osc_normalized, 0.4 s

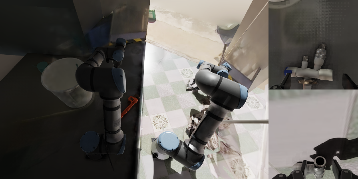R 520 -573 22, -7 60 -80, -99 -11 0, 48. L 600 138 107, -20 24 -95, 98 10 -18, 87. Camera -194 -13 1056, 55 -2 -83, -1 -100 2

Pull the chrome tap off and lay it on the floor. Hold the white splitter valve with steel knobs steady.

[0.013, -0.127, 0.244, 0.000, 0.000, 0.000, -0.21, 0.000, 0.000, 0.000, 0.000, 0.000, 0.000, -1.00]
